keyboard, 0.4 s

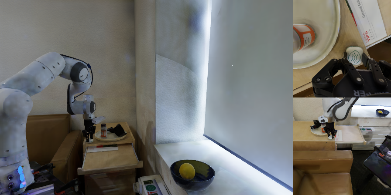R -432 506 1324, 0 100 0, -30 0 -95, 45. Camera 644, 0 13 99, 100 -2 0

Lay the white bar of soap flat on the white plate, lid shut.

> x40
